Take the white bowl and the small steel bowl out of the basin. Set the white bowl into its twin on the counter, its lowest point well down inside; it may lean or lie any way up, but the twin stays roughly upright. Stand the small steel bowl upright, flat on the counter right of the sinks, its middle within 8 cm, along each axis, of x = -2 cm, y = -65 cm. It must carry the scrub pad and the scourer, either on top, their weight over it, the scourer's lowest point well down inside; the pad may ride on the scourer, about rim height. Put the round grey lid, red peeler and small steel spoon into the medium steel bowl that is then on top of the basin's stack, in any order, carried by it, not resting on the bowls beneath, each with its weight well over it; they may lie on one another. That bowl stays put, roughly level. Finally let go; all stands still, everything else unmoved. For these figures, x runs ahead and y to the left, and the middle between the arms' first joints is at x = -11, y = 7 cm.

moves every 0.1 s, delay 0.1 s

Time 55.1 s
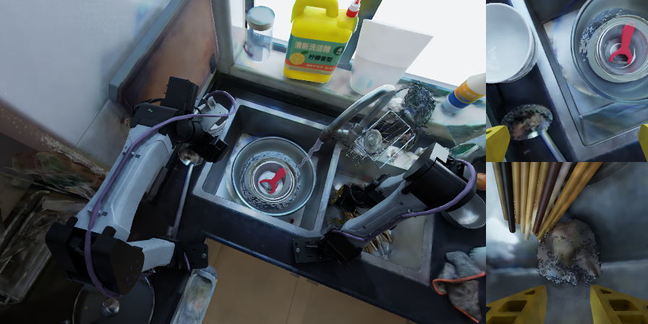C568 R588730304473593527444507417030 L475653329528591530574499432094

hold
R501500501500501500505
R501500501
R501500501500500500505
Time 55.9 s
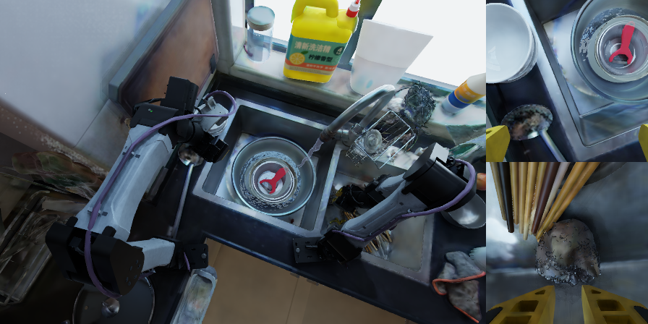C568 R588730304473593526444507417018 L475653329528591530574499432094

R501500501500500500505
R501500500500500500505
R500501500
R499501499500500500505
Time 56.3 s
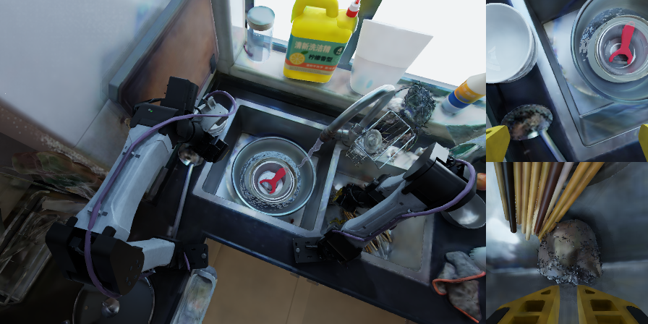C568 R588730305473593527444508417012 L475653329528591530574499432094

R499501499
R499501500500500500505
R499501499500500500505
R499501499
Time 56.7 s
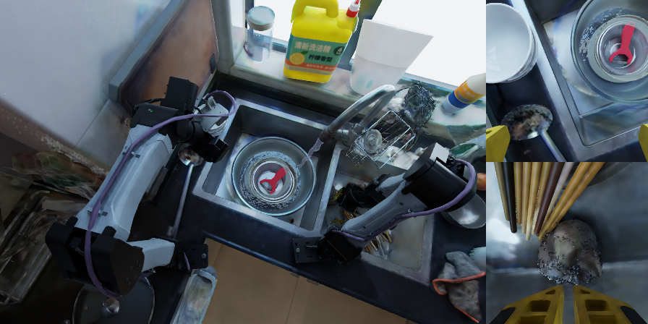C568 R588730305473593527444508417006 L475653329528591530574499432094

R499500499500500500505
hold
R498500499499500501505
R498500499499500501505
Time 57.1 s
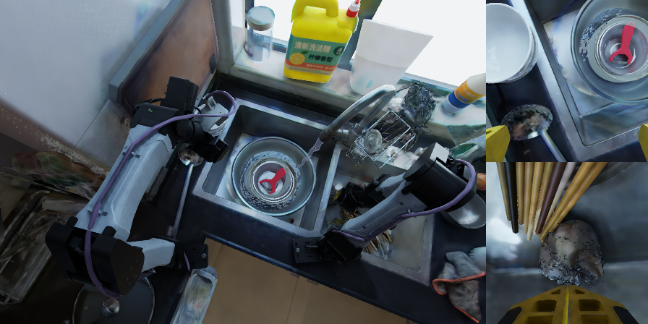C568 R588730305473593527444508417000 L475653329528591530574499432094

R499500499
R499500499500500501540
R499500499500500501540
R499500499500500500540
R499501499499500500540
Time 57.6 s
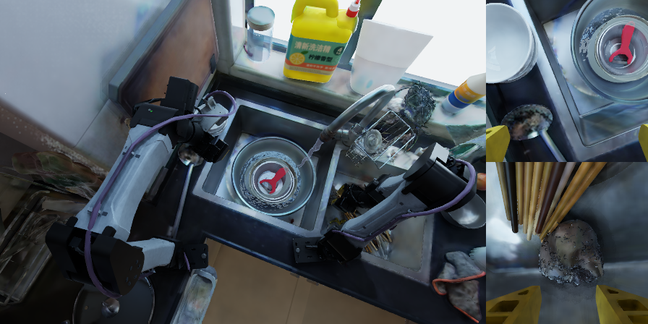C568 R588730305473592527444508418043 L475653329528591530574499432094

R499501499499500500537
R499501499499500500518
hold
hold
